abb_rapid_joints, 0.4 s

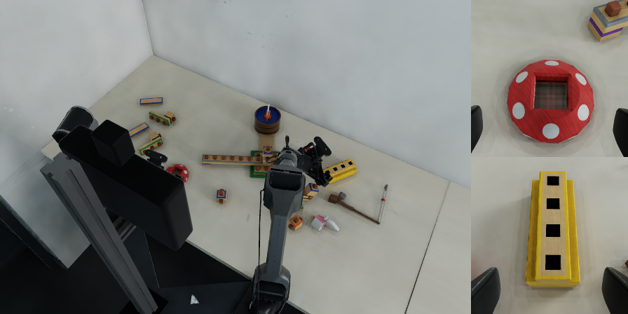R joints 22 120 -74 -66 39 106, 484 -242 70, 59 -39 -71, -56 -83 -1, 77. L joints -70 81 -7 -97 -44 29, 190 213 55, 70 7 -71, 9 -100 -1, 97. Camera -346 -411 1176, 51 33 -79, 53 -85 -1
T_ROB_R: MoveAbsJ [22.1,120.5,-74.4,-66.1,38.9,106.3], vmax, fine, tool0;
T_ROB_R: g_MoveTo 76.9;
T_ROB_L: MoveAbsJ [-70.2,81.5,-6.7,-96.6,-43.8,28.7], vmax, fine, tool0;
T_ROB_L: g_MoveTo 97.3;

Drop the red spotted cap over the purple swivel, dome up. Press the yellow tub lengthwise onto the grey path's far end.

T_ROB_R: MoveAbsJ [19.7,124.2,-76.9,-68.4,37.0,107.2], vmax, fine, tool0;
T_ROB_R: g_MoveTo 77.7;
T_ROB_L: MoveAbsJ [-60.2,92.8,-6.5,-73.9,-42.0,11.5], vmax, fine, tool0;
T_ROB_L: g_MoveTo 98.2;
